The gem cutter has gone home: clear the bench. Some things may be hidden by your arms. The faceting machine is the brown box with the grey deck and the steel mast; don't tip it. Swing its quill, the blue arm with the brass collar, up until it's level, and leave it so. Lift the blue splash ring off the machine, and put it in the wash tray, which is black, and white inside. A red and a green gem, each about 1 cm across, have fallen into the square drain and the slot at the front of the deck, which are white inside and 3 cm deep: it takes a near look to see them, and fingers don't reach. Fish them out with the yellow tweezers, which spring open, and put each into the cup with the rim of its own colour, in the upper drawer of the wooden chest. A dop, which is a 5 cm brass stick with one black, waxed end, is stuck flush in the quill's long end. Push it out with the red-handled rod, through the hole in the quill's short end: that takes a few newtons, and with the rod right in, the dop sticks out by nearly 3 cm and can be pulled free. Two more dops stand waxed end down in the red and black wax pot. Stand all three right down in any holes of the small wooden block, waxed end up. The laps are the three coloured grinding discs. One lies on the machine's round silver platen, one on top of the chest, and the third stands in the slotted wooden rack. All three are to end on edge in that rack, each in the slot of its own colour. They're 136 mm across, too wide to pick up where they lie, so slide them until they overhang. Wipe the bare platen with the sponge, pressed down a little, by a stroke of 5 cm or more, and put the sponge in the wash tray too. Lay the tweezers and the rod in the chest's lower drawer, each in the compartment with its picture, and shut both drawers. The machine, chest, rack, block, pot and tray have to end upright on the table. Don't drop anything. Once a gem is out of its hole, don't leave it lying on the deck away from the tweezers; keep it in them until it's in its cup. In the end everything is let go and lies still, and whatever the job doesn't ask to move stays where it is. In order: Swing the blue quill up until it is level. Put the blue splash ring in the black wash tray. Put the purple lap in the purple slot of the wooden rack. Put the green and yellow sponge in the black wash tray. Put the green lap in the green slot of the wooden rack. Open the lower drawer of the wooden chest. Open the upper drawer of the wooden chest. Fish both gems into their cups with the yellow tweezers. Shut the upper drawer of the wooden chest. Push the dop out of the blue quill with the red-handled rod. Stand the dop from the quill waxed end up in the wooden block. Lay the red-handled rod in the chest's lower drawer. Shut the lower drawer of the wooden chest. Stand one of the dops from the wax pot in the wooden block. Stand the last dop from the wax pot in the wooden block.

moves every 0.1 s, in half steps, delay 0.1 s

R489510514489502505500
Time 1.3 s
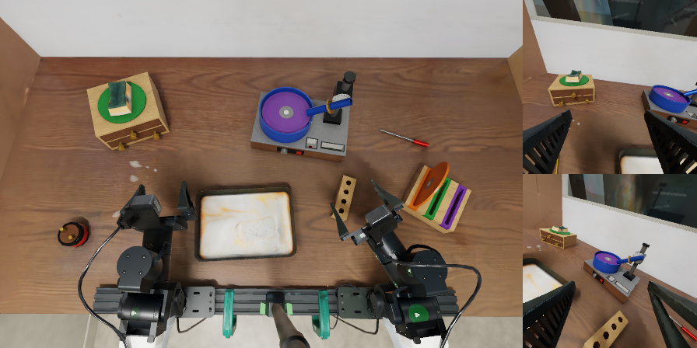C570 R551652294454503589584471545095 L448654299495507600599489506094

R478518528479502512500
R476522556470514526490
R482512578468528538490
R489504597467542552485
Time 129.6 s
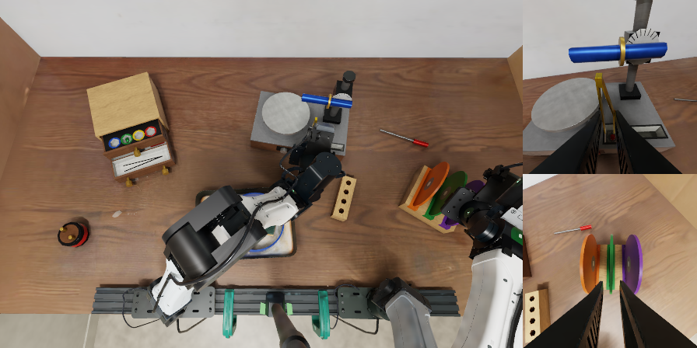C570 R617663293533580550584499446022 L537672342517528594598505481018

L503494501
L501494502
L503496501
L503496501
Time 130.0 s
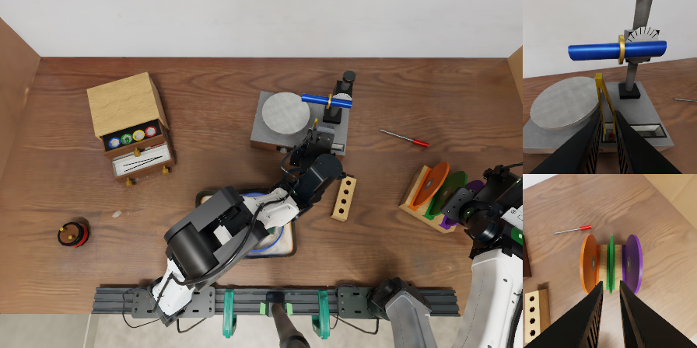C570 R617663293533580550584499446022 L537673341517528595598504482018

L503496501
L503496501
L501496502
L501498502
L501498502
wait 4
L500506500
L502514499
L502524499
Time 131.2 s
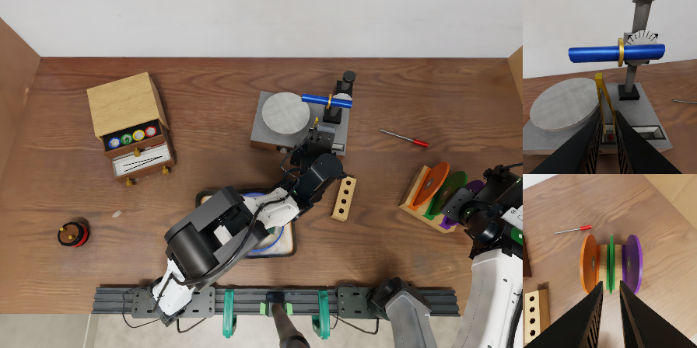C570 R617663293533580550584499446022 L538672342517527595598503482018

L499532498497500504500
L499532498
L499530498
L499520498
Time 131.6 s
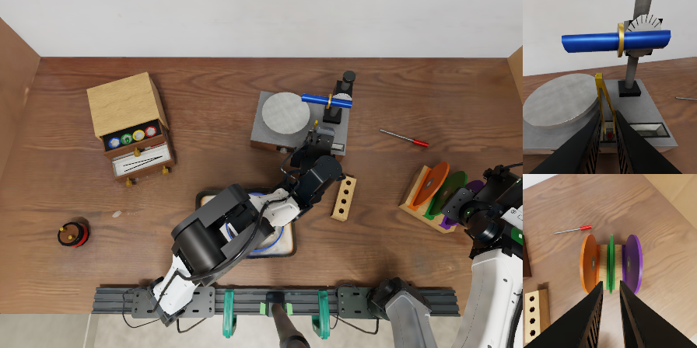C570 R617663293533580550584499446022 L538676342517527595598503482018

L498514496500500500500
L498508496
L498508496
L496512495
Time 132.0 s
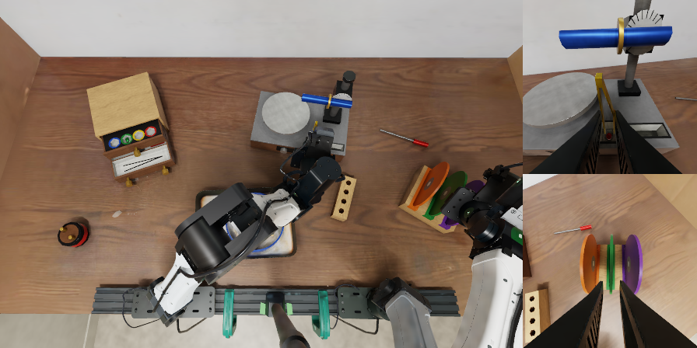C570 R617663293533580550584499446022 L539677342517527595598503482018

L496512495
L496510495
L496510495
L496510495
L496508495
L496510495
L496508497
L497504499
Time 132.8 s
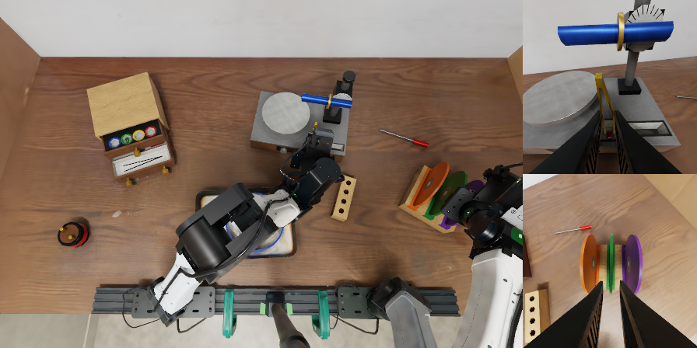C570 R617663293533580550584499446022 L538678342517527595598503482018

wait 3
L500504500
L500510500
L501512502
L500512500
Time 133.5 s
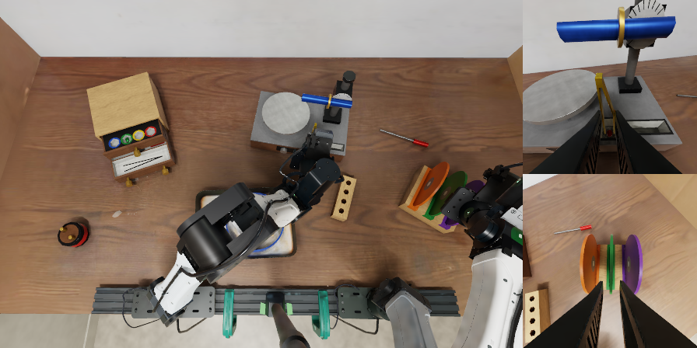C570 R617663293533580550584499446022 L538679342517527595598503482018

L500506500
hold
hold
hold
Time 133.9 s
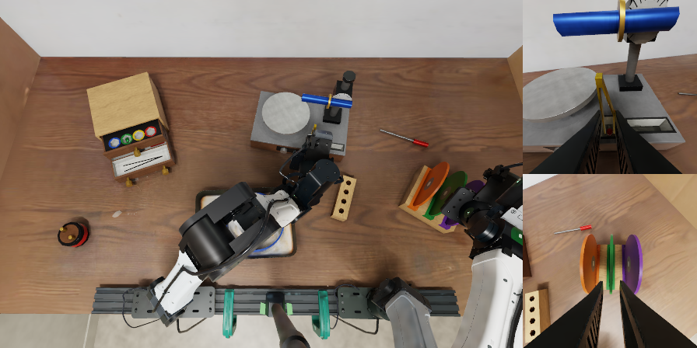C570 R617663293533580550584499446022 L538680341517528595598504482018

L500500500500500500493
L500500500500500500493
L500500500500500500495
L500500500500500500495
L500500500500500500495
L501494502502500499505
L504486503
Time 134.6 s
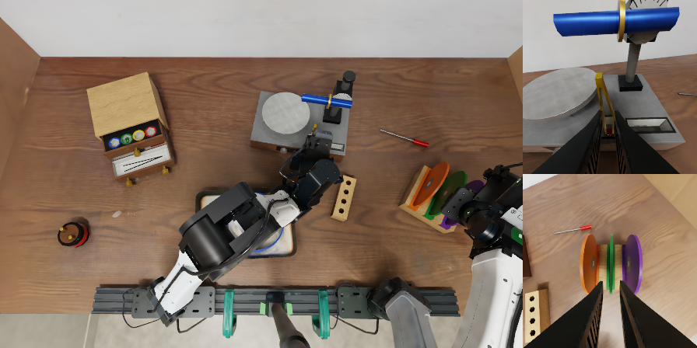C570 R617663293533580550584499446022 L538680342517527595598503482016

L507474505505500496500
L508462507505500493500
L510444506507500492500
L510428506507500492500
L510418506507500492500
L511406508506500490500
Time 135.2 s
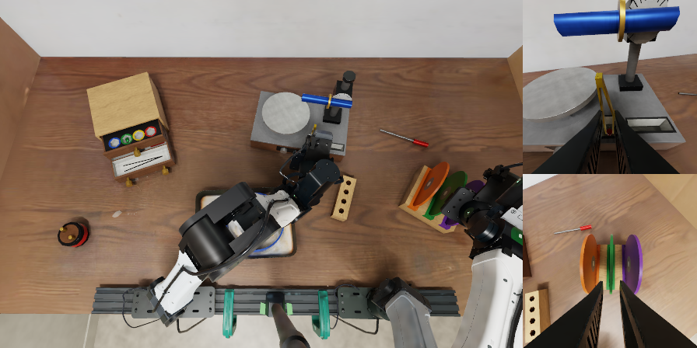C570 R617663293533580550584499446022 L538680341516528595598504482016

L512408510508500489500
L512414512510500488500
L512424510510500488500
L512430510508500489500
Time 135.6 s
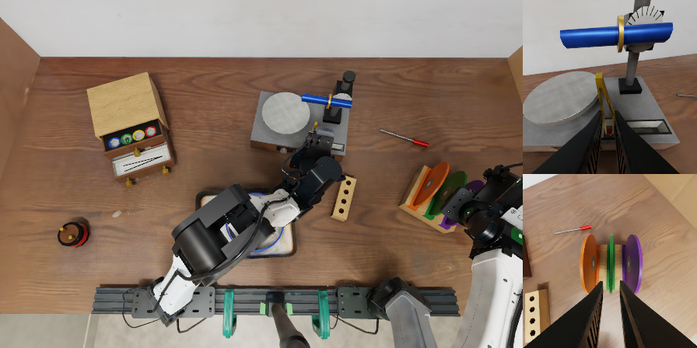C570 R617663293533580550584499446022 L538677341516529594598505482016

L512430510508500489500
L512428510510500488500
L512434510510500488500
L507462505505500493500
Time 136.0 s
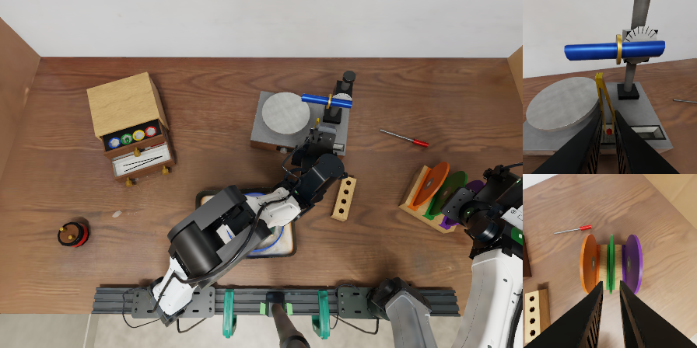C570 R617663293533580550584499446022 L539671342517526595598503482016

L501492502
L500506500
L499508498
L497508499
L497508499
L499508498
L499508498
L498506501
L498506501
L500506500
L500506500
L500506500
L496488493
L494472487500500500500
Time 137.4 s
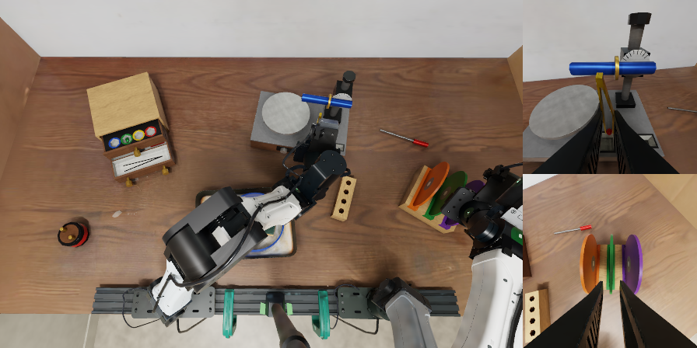C570 R617663293533580550584499446022 L539668342517524595598501482016

L471452485501498497500
L447434484505494496500
L413442491503492496500
L391462500502490499500
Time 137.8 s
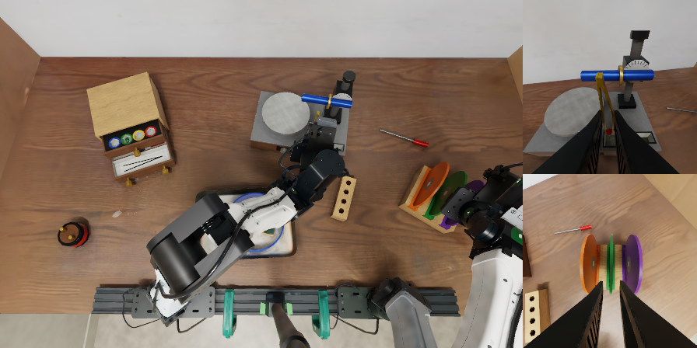C570 R617663293533580550584499446022 L536661340517524596598501482016

L376480510499488503500
L380486510500492504500
L387486506499494503500
L392486506501496502500
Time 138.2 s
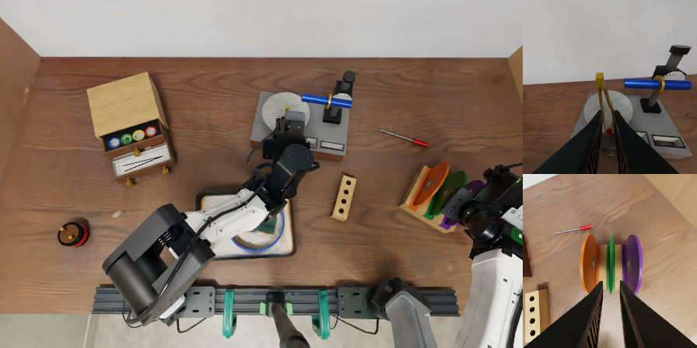C570 R617663293533580550584499446022 L516657341509524597600501491016

L392488506501498502500
L393492504501498502500
L394496503499498503500
L397496504501500502500
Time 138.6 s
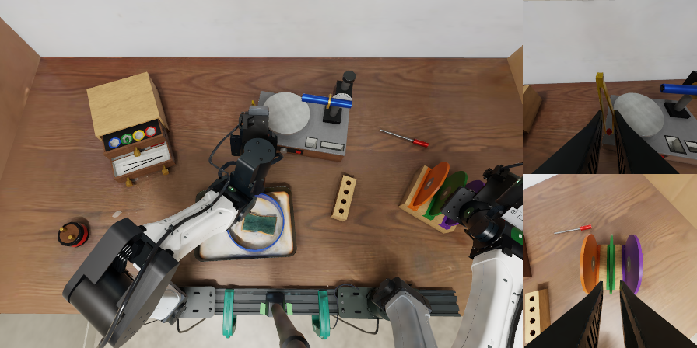C570 R617663293533580550584499446022 L497654343503524597600501497016

L397500504501500502500
L396504502499500503500
L400506500499502503500
L401504502501502502500
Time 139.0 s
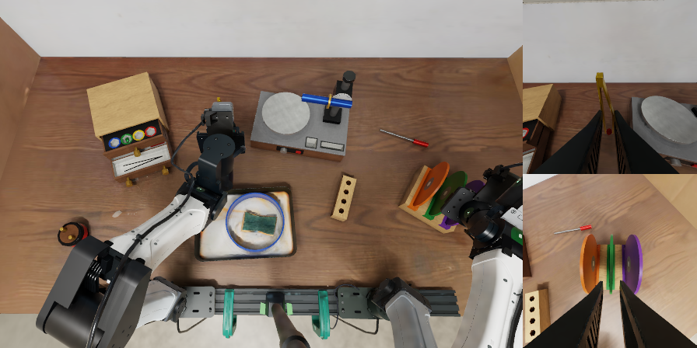C570 R617663293533580550584499446022 L477653344497524597600502503016

L402508501501502502500
L404510500499502503500
L406514499
L406512499499504503500
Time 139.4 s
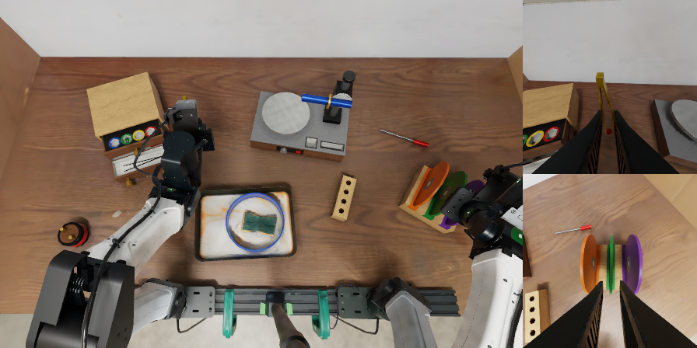C570 R617663293533580550584499446022 L458654345491524597600502508016

L409518500
L413522500499506503500
L413534500497506504500
L416550501495506503500
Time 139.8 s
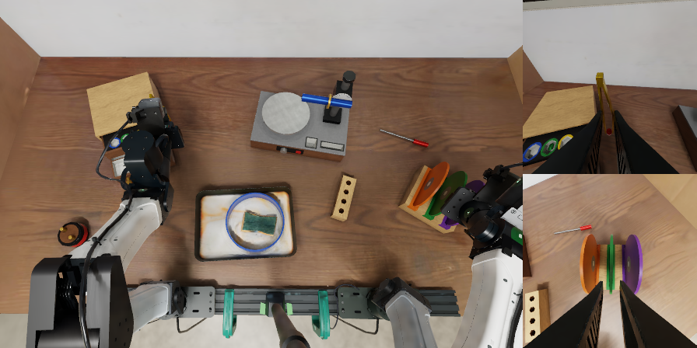C570 R617663293533580550584499446022 L439653346487521597599502513016

L425556501492508502500
L436552502493510499500
L463548502496512500500
L482544504498512501500
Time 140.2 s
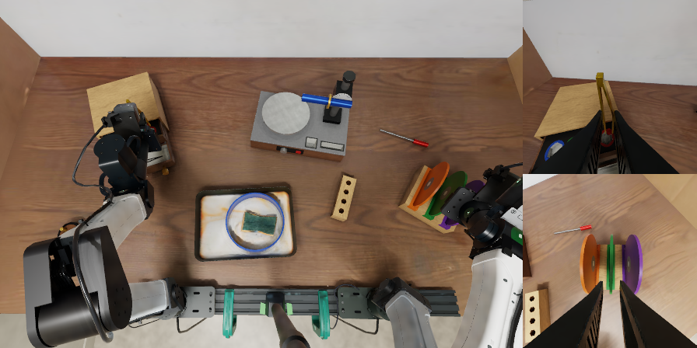C570 R617663293533580550584499446022 L425659346485523596599503515016

L502542504498512501500
L507544501497510499500
L505538497497506499500
L504534494496506500500
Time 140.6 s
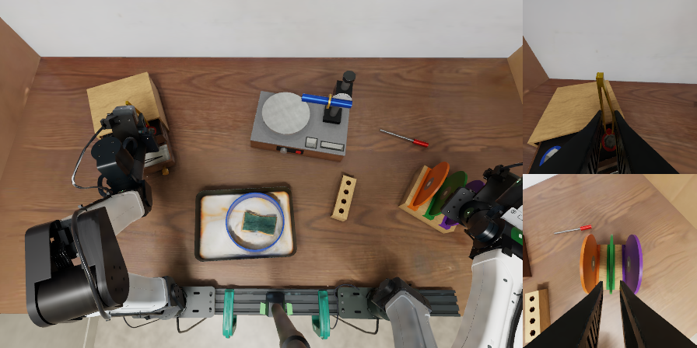C570 R617663293533580550584499446022 L424662348488521597599503511016

L503530492496504500500
L503528492
L503528492496504500500
L503530492493504499500
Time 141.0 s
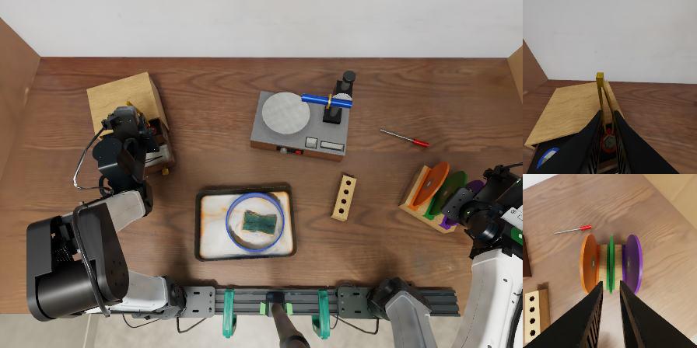C570 R617663293533580550584499446022 L424663348489520597599503511016

L501522493
L498510496
L499508498
L499506498
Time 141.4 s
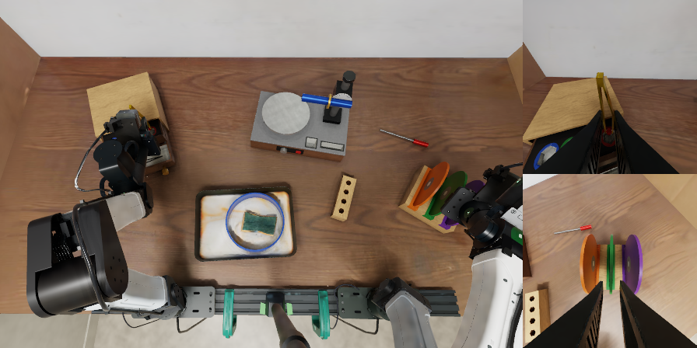C570 R617663293533580550584499446022 L424666347490522597600503509016

hold
hold
hold
L502506499
L502514499
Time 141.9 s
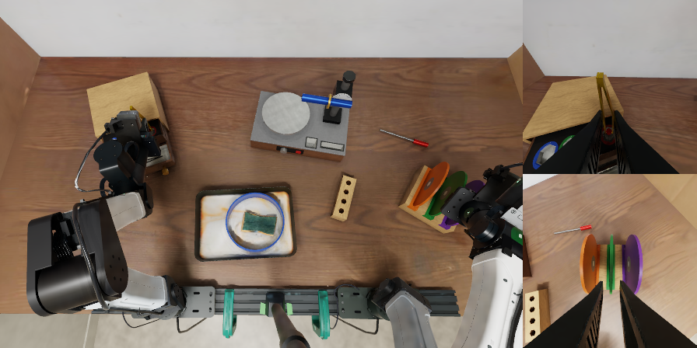C570 R617663293533580550584499446022 L424667347491523597600503509016

L503522501
L503524501
L503516501502500499500
L503508501
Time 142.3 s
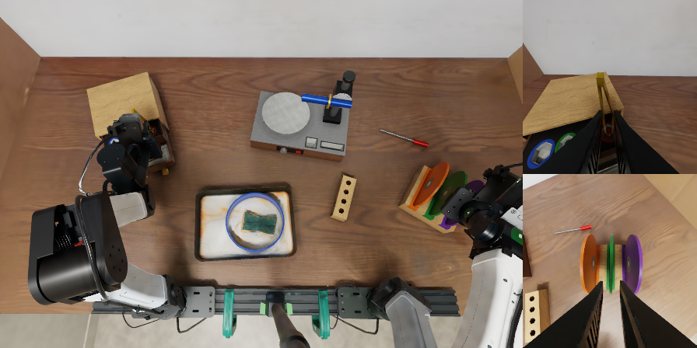C570 R617663293533580550584499446022 L424670347491523597600503509016

hold
hold
hold
hold
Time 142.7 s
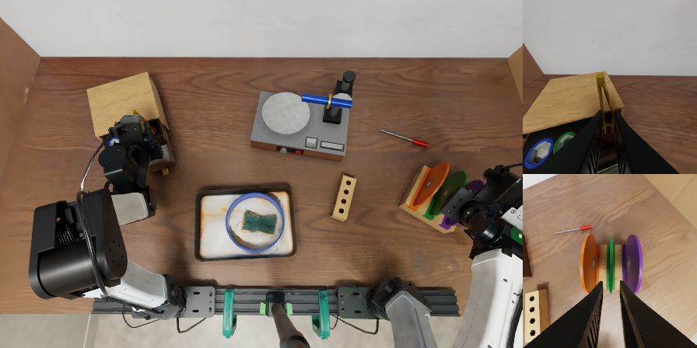C570 R617663293533580550584499446022 L424670347491522597600504509016

hold
hold
L501500502500498500514
hold
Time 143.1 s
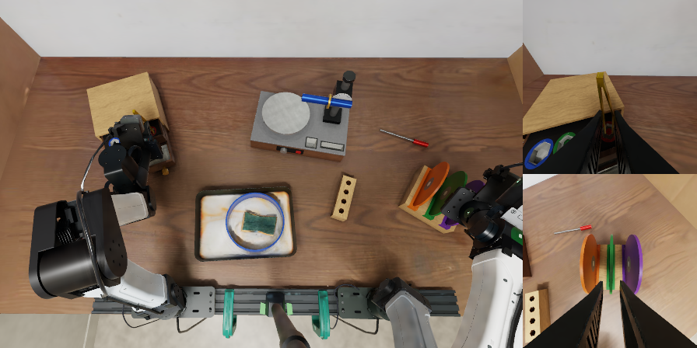C570 R617663293533580550584499446022 L424670347491522597600504509018

L498500501500498500495
L497500499500498500488
L497500499500498500494
hold
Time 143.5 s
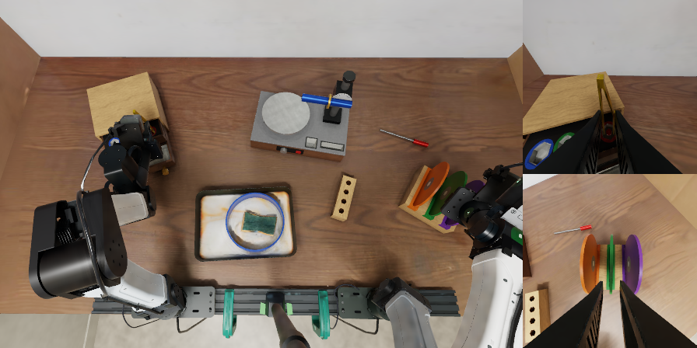C570 R617663293533580550584499446022 L424670347491522597600504509018

hold
hold
hold
hold
hold
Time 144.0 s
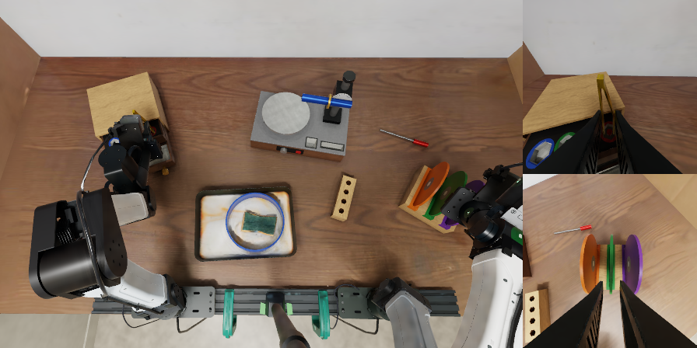C570 R617663293533580550584499446022 L424670347490522597599503510018

hold
L499494503502500499500
L497490504503500501500
L496478506505500502500
L495468509508500503500
L496454511511500504500
L495442513513500505500
L495434513513500505500
L497428513513502503500
L495434513511502504500
L496438515511502504500
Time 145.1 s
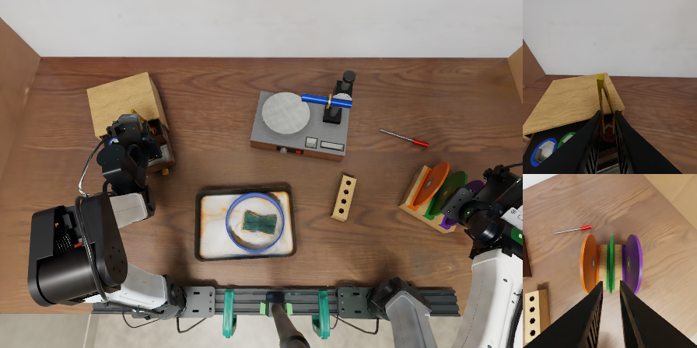C570 R617663293533580550584499446022 L424668347490522597599503510018

L498444514511502504492
L498448514513502503492
L498446514513502505495
L498448514513502505500
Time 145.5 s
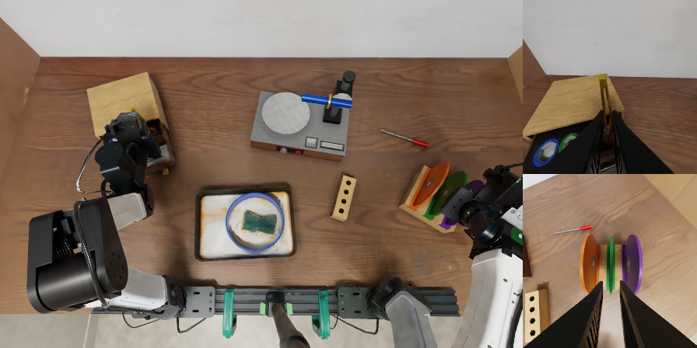C570 R617663293533580550584499446022 L424667347490522597599503510012

L497456513511502504500
L499474507505500502500
L497476499499504507500
L495468494494506514500
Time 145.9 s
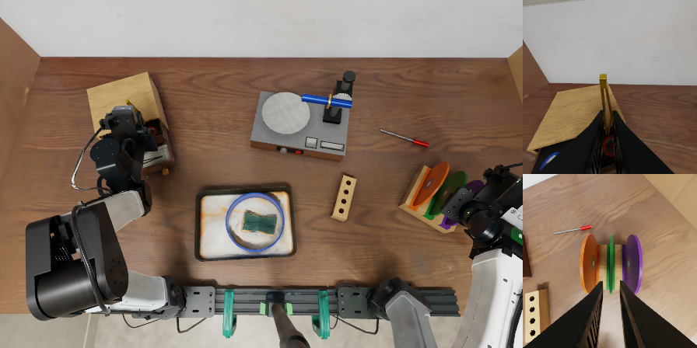C570 R617663293533580550584499446022 L423661348489518598599504510012

L494458487485514528500
L490454485478520537500
L495468480468526545500
L499480480464532549500
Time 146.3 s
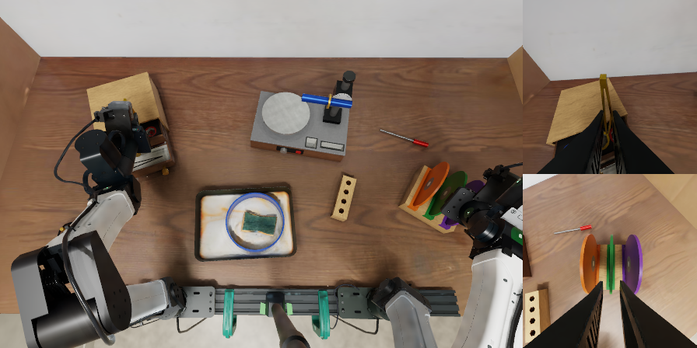C570 R617663293533580550584499446022 L422658345492532594599513504012

L500494478463536552500
L498500479462538554500
L498508479462538554500
L498510479462538554500
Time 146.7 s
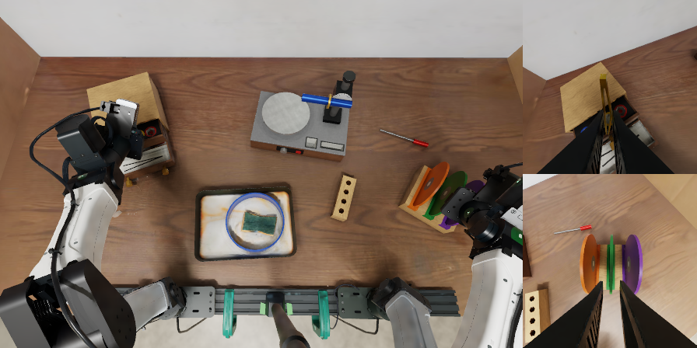C570 R617663293533580550584499446022 L423660340498556583593530482012

L493516477462538554500
L489524477458536554500
L487534478455536553500
L489546478452536552500
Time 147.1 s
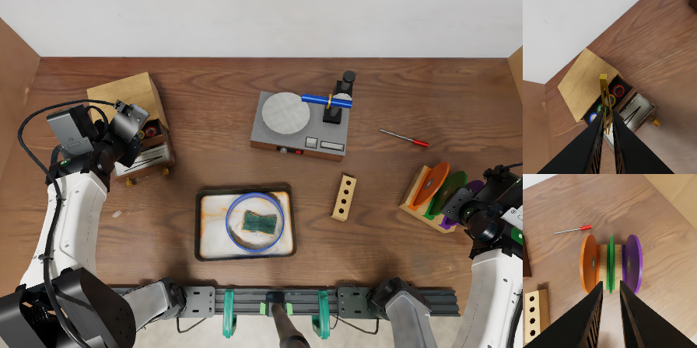C570 R617663293533580550584499446022 L422661334497573568580543458012

L489558474450536552500
L488562470448534552500
L484568468448534552500
L483572466445534551500
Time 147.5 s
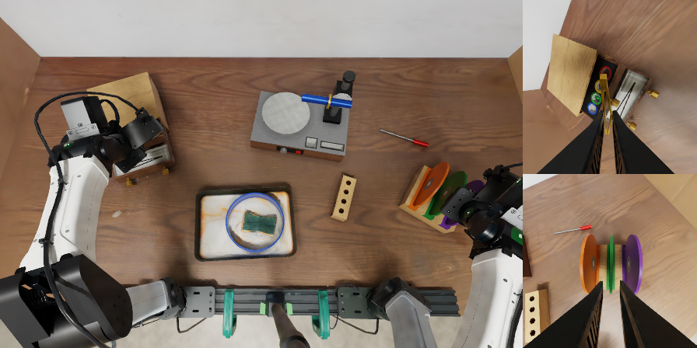C570 R617663293533580550584499446022 L422667329488587549560545434012

L481574465448530548500
L480570468452526543500
L478568477465520533500
L480572481471514523500
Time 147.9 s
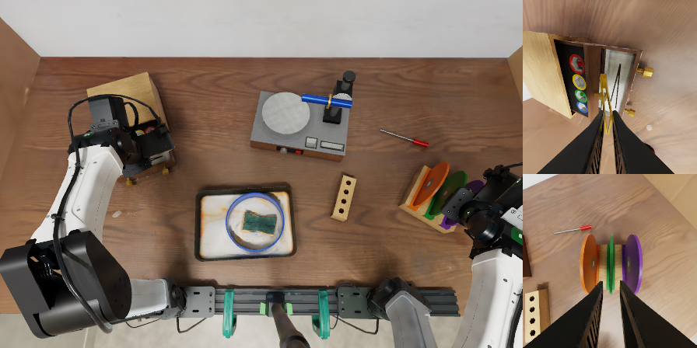C570 R617663293533580550584499446022 L421675324475592531540539417012

L484572486480508514500
L492574484481504507500
L497564481484504503500
L501556484486504503500
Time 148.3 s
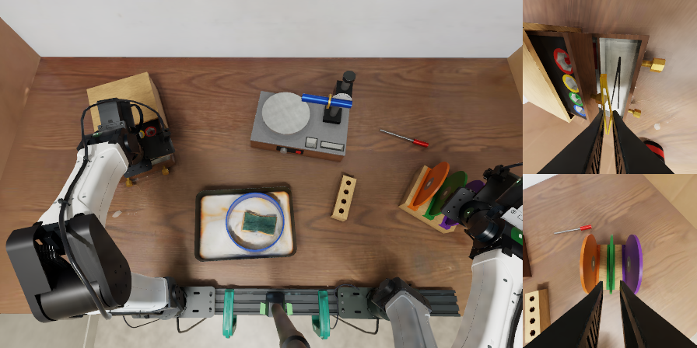C570 R617663293533580550584499446022 L418680326469591529535539415012

L502548481486502503500
L503546479485502501500
L505546478485502501500
L506544479487502500500
